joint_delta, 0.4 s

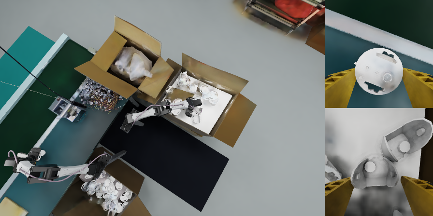R joints -133 163 133 -45 14 38, -425 -612 -95, -35 -2 -94, -11 99 2, 93. L joints 24 129 102 -40 2 3, 483 432 57, 38 13 -92, 35 -94 1, 88. Camera -286 -298 1267, 9 -13 -99, -85 -53 0

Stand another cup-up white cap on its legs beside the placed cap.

R500494500500500500501 L500503507491500500494
